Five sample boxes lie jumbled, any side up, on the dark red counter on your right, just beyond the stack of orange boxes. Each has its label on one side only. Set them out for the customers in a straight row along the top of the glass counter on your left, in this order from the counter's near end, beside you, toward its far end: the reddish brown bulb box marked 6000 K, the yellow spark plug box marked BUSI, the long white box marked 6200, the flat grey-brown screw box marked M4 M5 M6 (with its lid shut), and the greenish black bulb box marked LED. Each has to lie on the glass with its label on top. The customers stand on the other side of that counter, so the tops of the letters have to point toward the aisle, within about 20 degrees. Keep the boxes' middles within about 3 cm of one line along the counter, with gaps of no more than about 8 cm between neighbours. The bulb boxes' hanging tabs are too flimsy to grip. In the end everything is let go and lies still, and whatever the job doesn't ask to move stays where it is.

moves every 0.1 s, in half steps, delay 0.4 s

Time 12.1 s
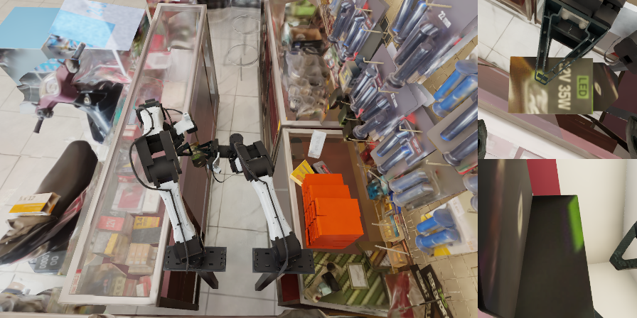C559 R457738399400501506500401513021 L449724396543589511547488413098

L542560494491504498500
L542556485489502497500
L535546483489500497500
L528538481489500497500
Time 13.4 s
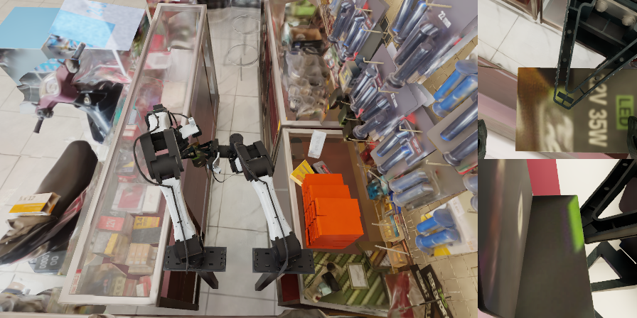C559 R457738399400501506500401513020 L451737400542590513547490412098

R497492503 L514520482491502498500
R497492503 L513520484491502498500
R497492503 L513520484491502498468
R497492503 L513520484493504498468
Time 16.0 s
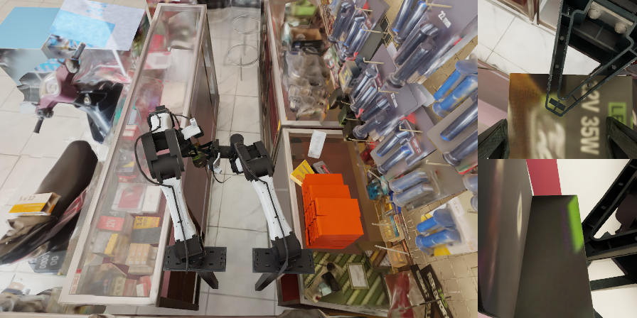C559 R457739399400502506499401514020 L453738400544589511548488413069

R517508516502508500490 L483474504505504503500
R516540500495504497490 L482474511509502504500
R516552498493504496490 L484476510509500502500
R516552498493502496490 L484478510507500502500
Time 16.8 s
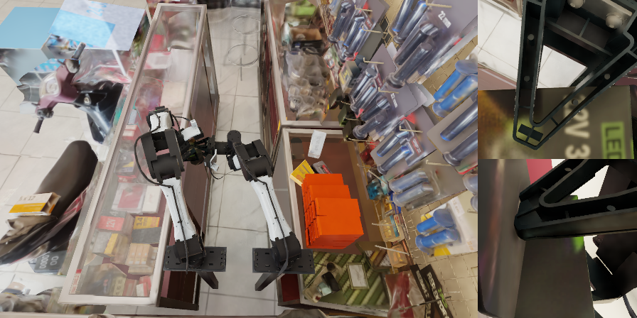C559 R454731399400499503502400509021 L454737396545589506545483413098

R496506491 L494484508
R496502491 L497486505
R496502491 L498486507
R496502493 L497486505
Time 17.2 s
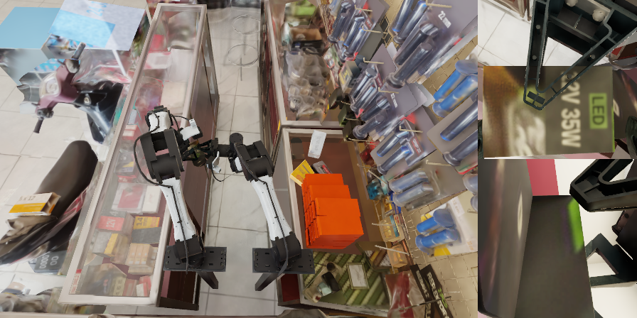C559 R456737400400500506500401512021 L452736396544589506545484412098

R496502493 L497488505
R499502494 L499490502
hold
hold
hold
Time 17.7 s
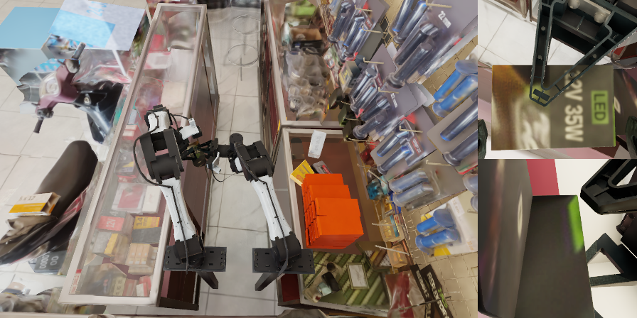C559 R456737400400500506500401512021 L452735397544590507545485412098

hold
L502506500
L506512500
L509518502
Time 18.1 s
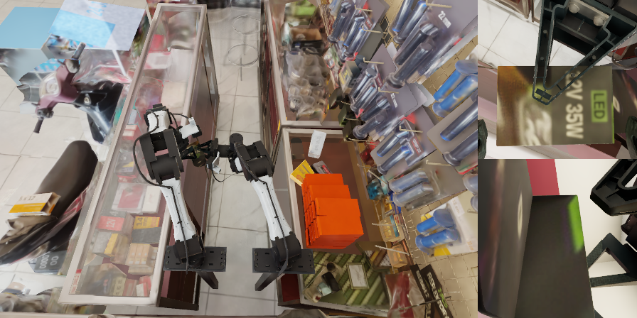C559 R456737400400500506500401513021 L452734397543590508545486412098

L512524499
L516530498
L521536493493500498500
L522542488491498496500
L523546486491498496500
L525544483489498497500
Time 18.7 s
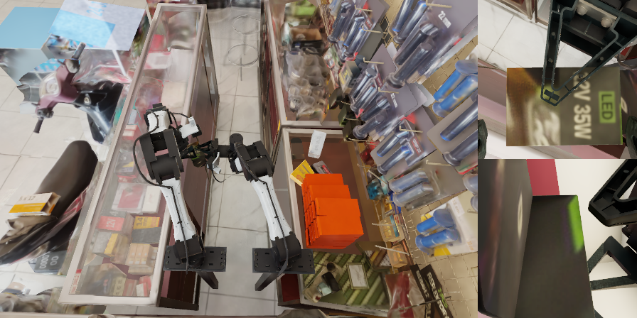C559 R456737399400501506500401513021 L451734399543590511545489412098

L524538482486500495500
L522534482488500495500
L521534484488500495500
L521534484488500495500
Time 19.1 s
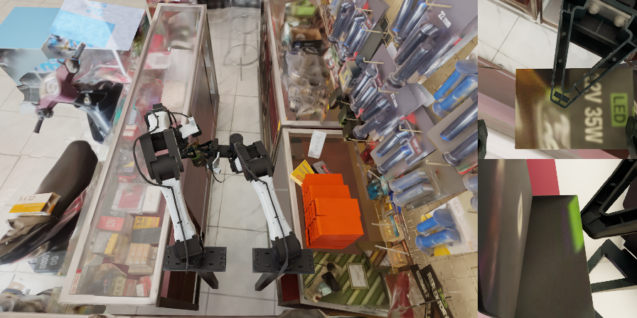C559 R456738399400501505500401513021 L451735400542590513546491412098

L521534484488500495500
L519534485488500495468
L516532483489498497468
R499496502 L509528487491498498485
R499490502 L502520493
R497486505 L502516493
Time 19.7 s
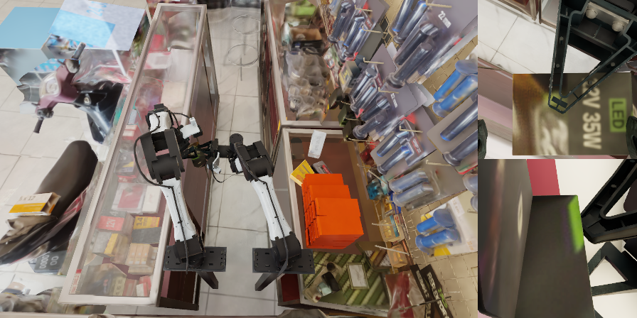C559 R456738399400501505500401514021 L453736399543590511545489412082

R498484507 L501514496
R498482507 L501512496
R498482507 L501510496
R498482507506500500490 L501510496
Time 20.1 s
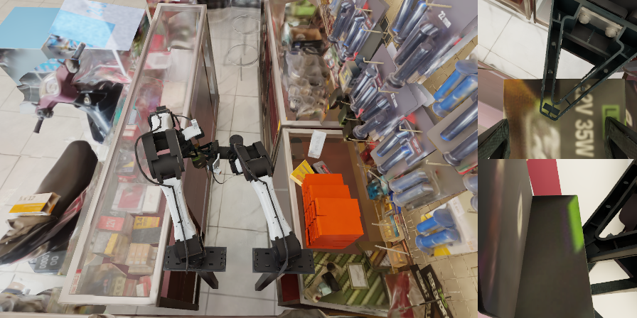C559 R457740399400501505499401515021 L454738399543590510546487412067

R498482507506500500490 L501510496
R498482507507500502490 L501508496
R498480507509500502490 L501504496
R500480506507500502490 L501504496
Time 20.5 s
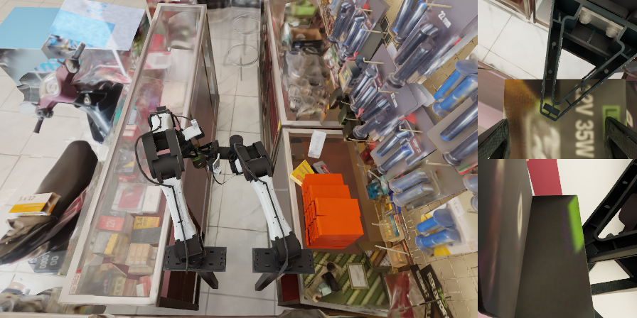C559 R457740399400502505499401516021 L454738399544590509546487412067

R498480507507500502490 L501504496
R497480505507500502490 L501504496
R497480505507500502490 L501504496
R500482506507500502490 L501504496
R500482506507500502490 L501504496
R497482505507500502490 L501504496
R497484505506500500490 L499506494
R497484505 L499506494
R497484505 L499506494
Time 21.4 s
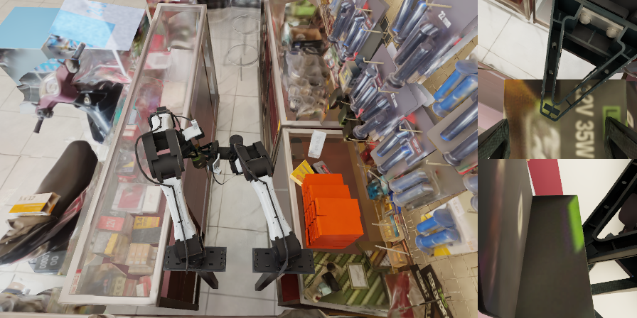C559 R457740399400502506499401517020 L454739399544589510546487412067

R497484505 L499506494
R497486505 L499506494
R497486503 L499506494
R497484503 L499506494
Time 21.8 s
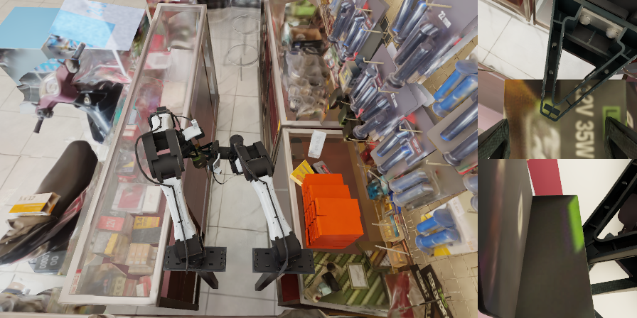C559 R457740399400502506499401516020 L454739399544589510546487412067

R497486503 L499506494
R497486503 L499506494
R499486502 L497506495
R499486502 L499506494
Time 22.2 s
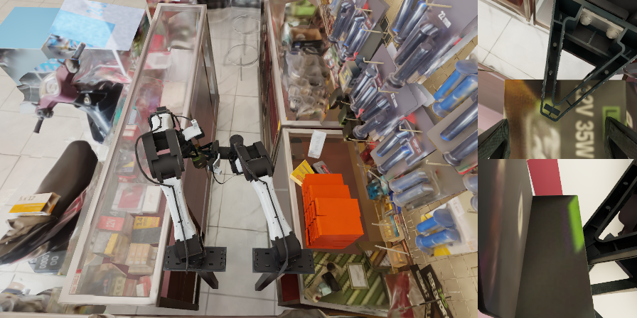C559 R457740399400502506499401515020 L454739399544589510546487412067

R499486502 L497506495
R499488502 L499506494
R499488502 L499506494
R499488502 L498506492
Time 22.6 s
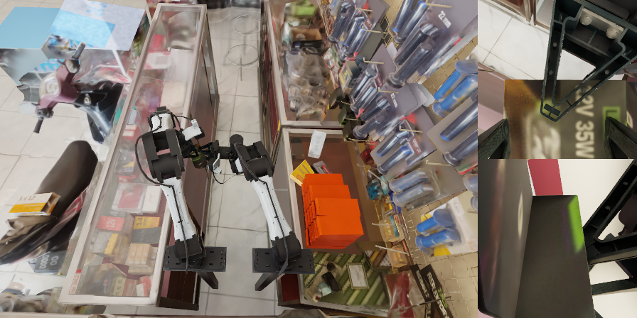C559 R457740399400502506499401515020 L454739399544589510546487412067

R498488500 L498506492
R498490500 L498508492
R498492500 L498510492
R498494500 L498512490
R500496500 L498512490
R500496500 L498512490
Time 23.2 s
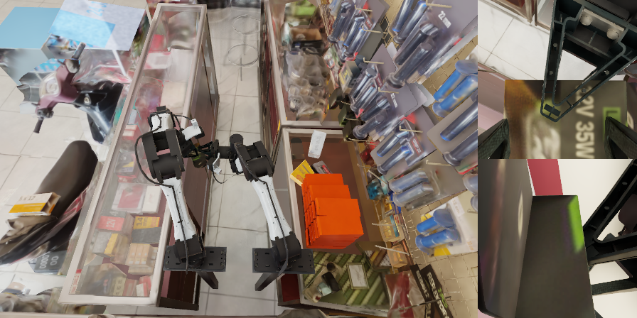C559 R457739399400502506499401515020 L454738399544589511546488412067

R500496498 L498512490
R500496498 L498512490
L498514490
L498514490
L498514490
L498514490
L492496492497502503509
L486476493499502504509
L472454488499502504518
R499510496 L457438484500502506514
R491514490489500499490 L416430478500494516515
R484518487481502499490 L376424475501484529509
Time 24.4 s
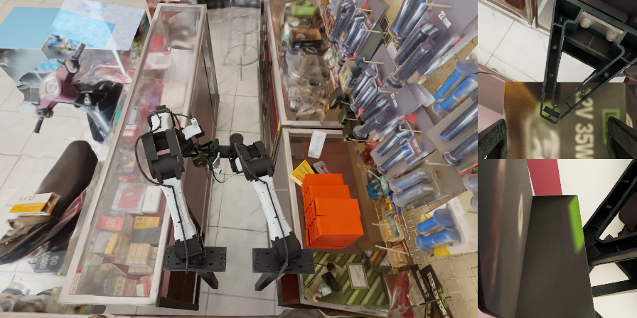C559 R457738400400502506499401514020 L455737400545588511546488412073

R473520476464508495490 L338418471504476542505
R465526468449512492490 L311414469508472556500
R456558447418518484490 L308400466513472559500
R446622423386520475490 L318376474521474559500
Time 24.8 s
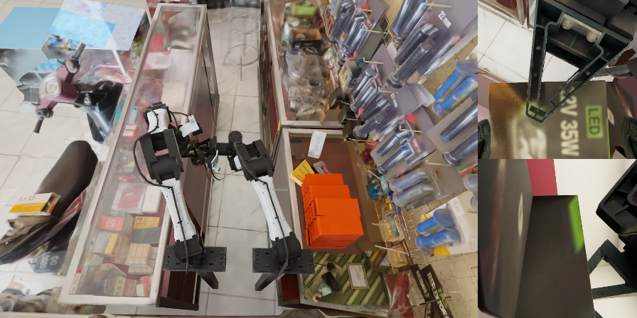C559 R454733398400500503501401510020 L453730396547588507546482413094

R436664409369524469490 L332364478524478556500
R441670414366530466490 L340366478526482553500
R453666427368538465490 L363378481524486548500
R461662434371544462490 L383386486525492541500
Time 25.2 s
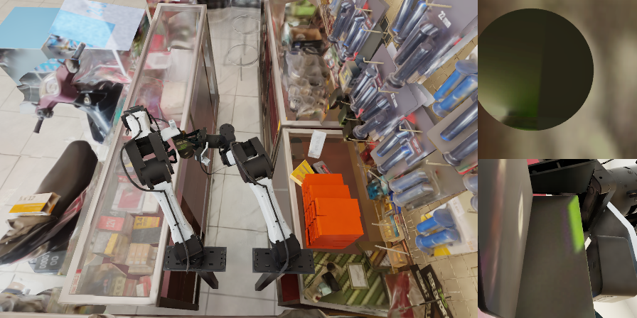C559 R442712392400495502505402518021 L425728386526597504562487422097

R463670435373550462490 L412394495525498533500
R466674432379552460490 L433398503524500529500
R469682434383556461490 L457404511522502521500
R473686433387560460490 L484406518522504515500
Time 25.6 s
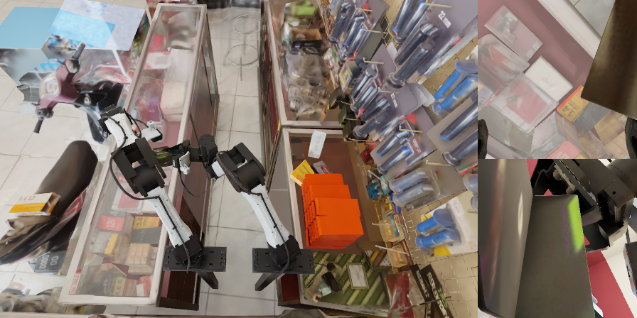C559 R429713379400503507501417556021 L407722381509599507570499429097

R475690432394566463490 L504412524523508509500
R479690433402570465490 L516418521521508503500
R490704443418564469490 L524420523524508498500
R504710468433560471490 L520418524525506500500
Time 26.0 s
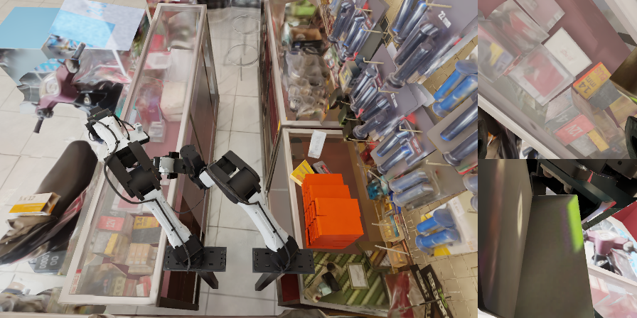C559 R418717370404518521509451587021 L395719378496600508572508431097

R532722502451550469490 L505424521522504505500
R562762517457540459490 L490440511517502508500
R576774514464528453490 L485464506510500508500
R573756502470520456490 L487484499503500505500
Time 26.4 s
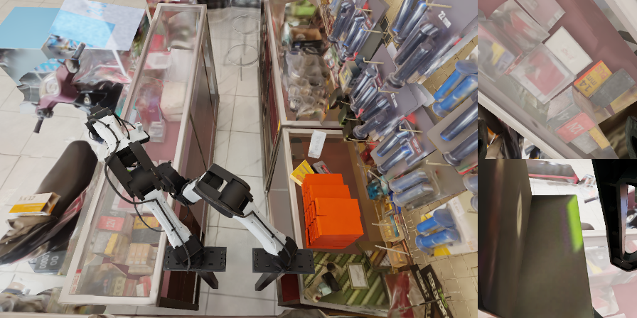C559 R403719355409528532529487595021 L398716379498599511571509430097

R568724499473516459490 L489494499
R565712498475514459490 L489496499
R567710497475512459490 L491498498
R569714495475512459490 L493500498
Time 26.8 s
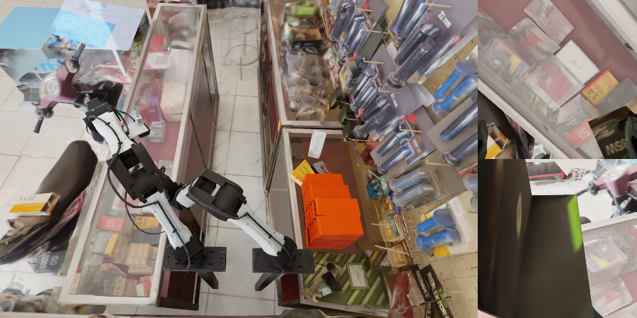C559 R402726357413531538539495592021 L398709381497598518570515430097

R569716495475512457490 L493500498
R569716495475512457490 L493500498
R566704494475510459490 L493500498
R558672492481508466490 L493500498
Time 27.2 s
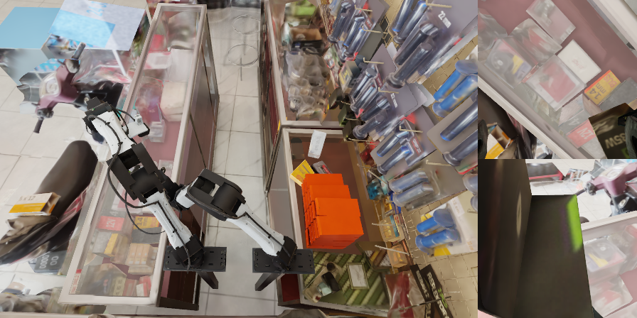C559 R402726358413530539540495592021 L398709381496598518569516429097

R547636488485504475490 L495502497
R533604485489502480490 L498502499
R521572486493500487490
R512542491496500493490
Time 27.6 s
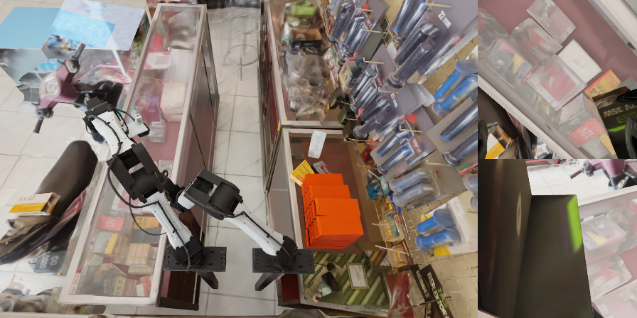C559 R406738359418540541543497590021 L398709381496598518569516429097

R505520495
R501506496
R499504496
R500504498
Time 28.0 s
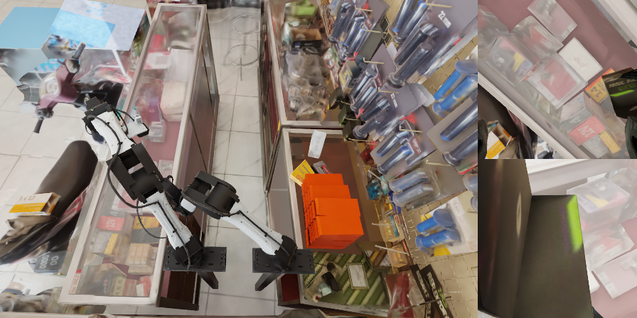C559 R411752357423549540544497590021 L397709381495598518569517430097

R500504498
R499504496
R499504496
R500504498
R501504498
R501504498
R501504498
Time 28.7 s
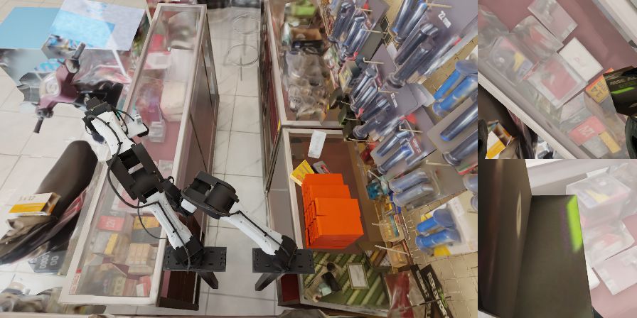C559 R411752357423549540544497590021 L397709381495598518569517430097

R501504498
R501504498500498498540
R501504498500498498540
R500502498500498498530
R498496500500500500507
R498494500
R498494500
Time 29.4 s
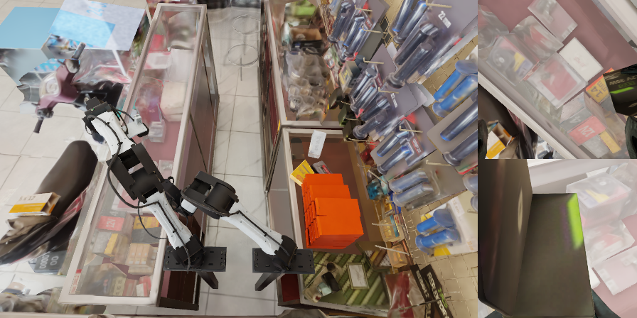C559 R411753357423550540544497590059 L397709381495598518569517430097

R498494500
R498494500
R502482500
R506472499501500504500
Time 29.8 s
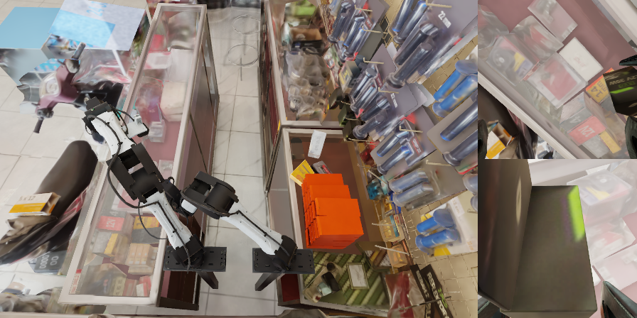C559 R411753357423550540544497590065 L397709381495598518569517430097

R524456488
R531432484504500509500
R544406479507500513500 L503504497496498499500
R556398476507500513500 L507506494492494500500
R589416486505504503500 L516516483482488501500
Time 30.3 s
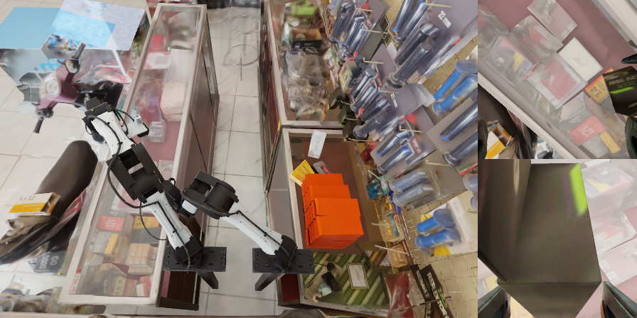C559 R415757355425554538544498590065 L397709381495598518569516430097

R614432502503508495500 L523524478471480501500
R631446529501514489513 L536536470460472506500
R637454544500516485513 L539546466451464510500
R637466552499518482507 L535560458444458516500
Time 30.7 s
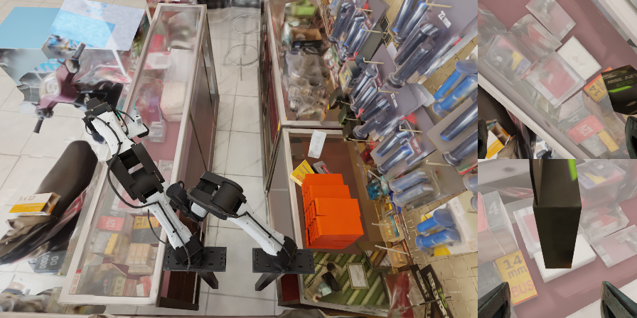C559 R425749350425554539544497590065 L397709380495599516570515430097

R633474555497520480500 L527572452438456524500
R630480558496520483500 L515572455443458529500
R629482560496522483500 L508568459449462534500
R629484560494524485500 L501562465458470531500
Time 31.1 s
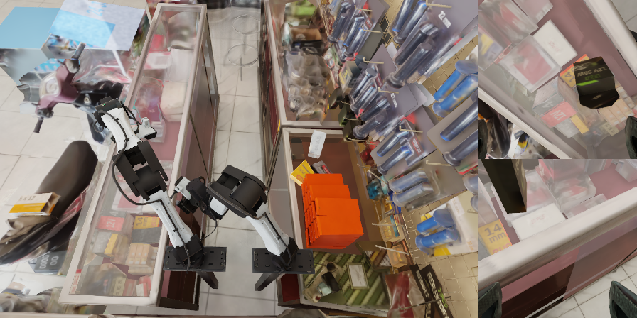C559 R453745354438565544554495584077 L406712373492599492578501437097

R629484560492524485500 L499562465464476528500
R628482565491526490500 L497554470472482521500
R625480572492528492500 L498548474479488514500
R619472581495528495500 L498536482484492510500
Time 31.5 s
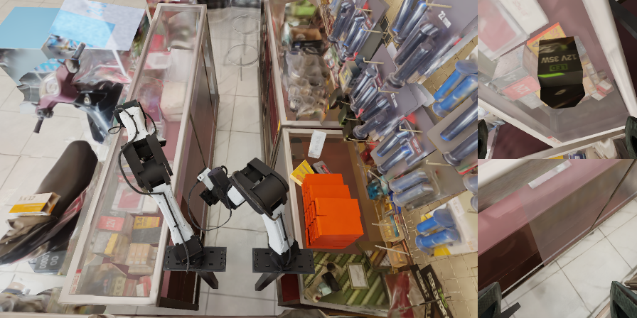C559 R475747362454576546564493576078 L410720368486593467586495450097

R614464593498528499500 L497528488487496507500
R617464596500530500500 L498526492489498505500
R619468598500530502500 L500526494490498502500
R622480593499530502500 L500528494490498502500
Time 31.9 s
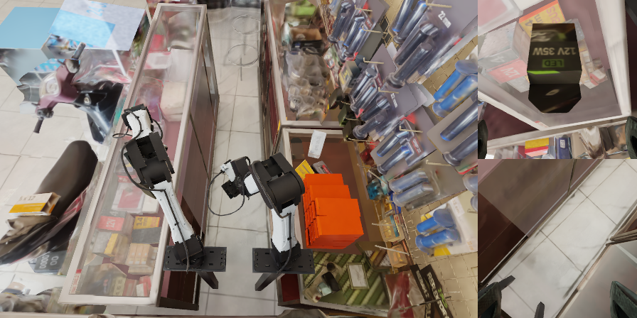C559 R500750369472586543577494563078 L410725364481588456590498457097

R625490586497530503500 L502528493490500500500
R626494584499530504500 L501522496492500500500
R631494585503530505500 L501510498
R632496582505530505500
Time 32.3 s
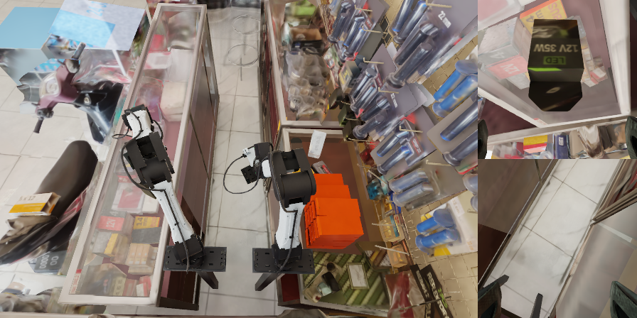C559 R522747382483589543589495546078 L410726364480587455591500458097

R633500580505530505500
R626504574507526504500
R620506569508524506500
R600508555508520506500
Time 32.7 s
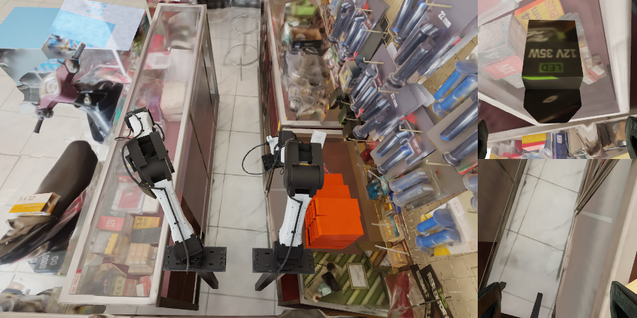C559 R548748396492590543597497524078 L410729363480585452591498459097

R584508549509518504500
R557506537507512504500
R539504531507508504500
R520498524505504505500
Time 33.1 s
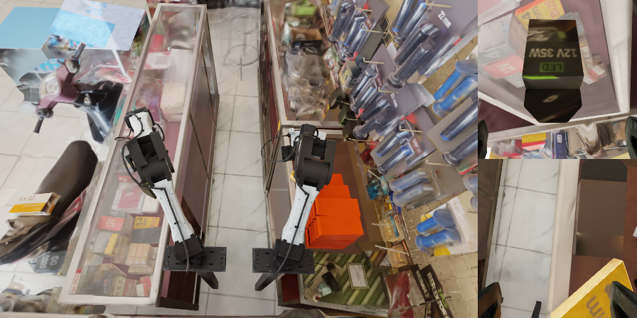C559 R570750406498589545600498508078 L410729363479585452591498459097

R511494518505502503500
R506492517
R506492515
R506492515
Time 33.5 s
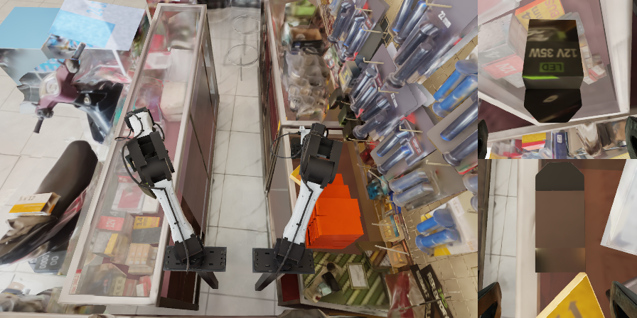C559 R577753409500589546600499503078 L410729363480585452591498459097

R506492515
R505494511
R503498505
hold
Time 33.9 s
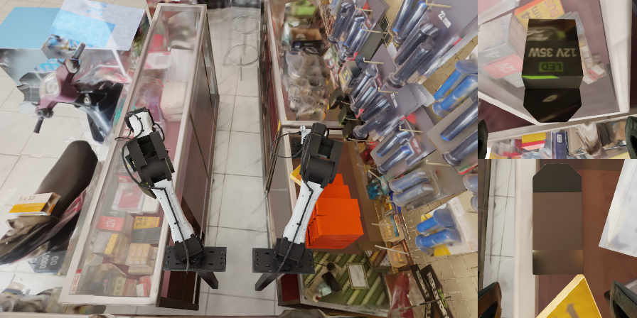C559 R577753409500588547600499503078 L410729363480585451591498459097

hold
hold
hold
hold
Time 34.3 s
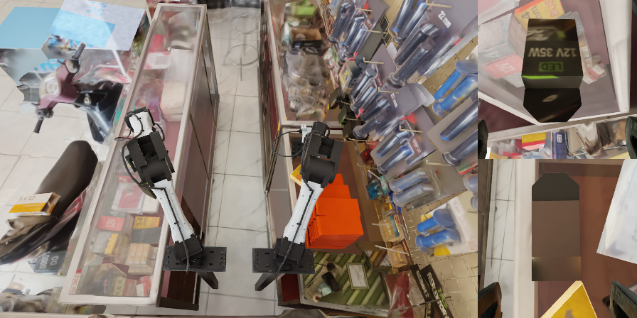C559 R578752411499588548600499503078 L410729363480585451591498459097

L498510499
L497520497
L493544487
L491566473498504499500
L491576463493504498500
L489576457493504496500
L487566458493502498500
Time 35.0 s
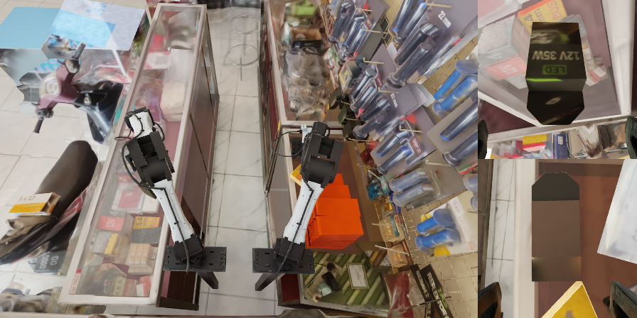C559 R578752411499588548600500503078 L409731364478586454591501459097

L487558458491500496500
L491542465491500498500
L493534471493502498500
L494522475493500498500
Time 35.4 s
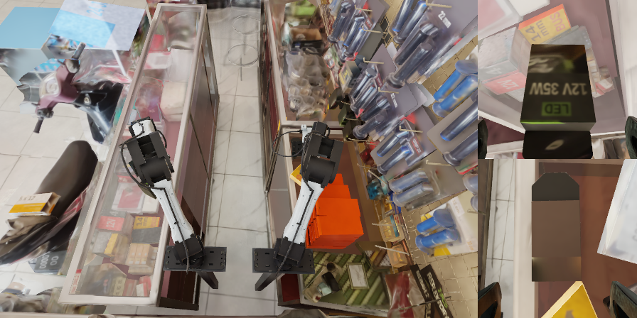C559 R578752411499588548600500502078 L409741362478587456590501457097

L494516475493500498500
L494512477494500500495
L495512479494500500495
L495512479494500500500
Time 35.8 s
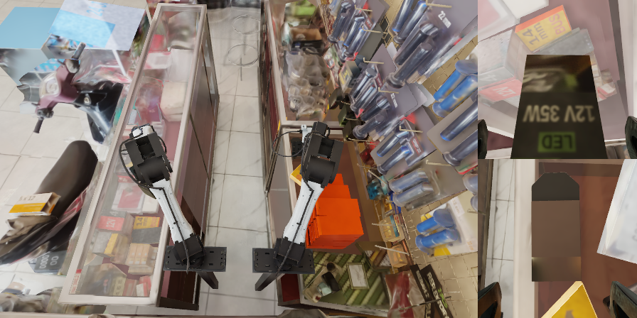C559 R578752411499588548600500502078 L408747360478586455590500457097

L495512479
L496510483
L497506488
L499502496500500500489
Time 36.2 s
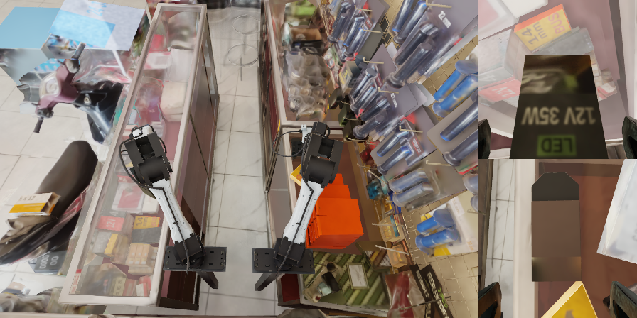C559 R578752411499588548600500502078 L408747359478586454590500457093

L500500500500500500489
L500500500500500500495
hold
hold
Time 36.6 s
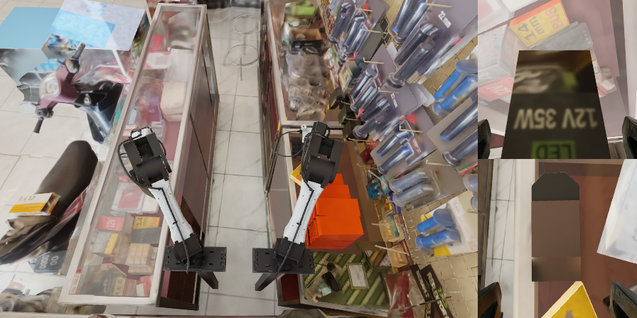C559 R578752411499588548600500502078 L408748357478585452590499457087

hold
L500500500500500500489
L500500500500500500489
L500500500500500500494
hold
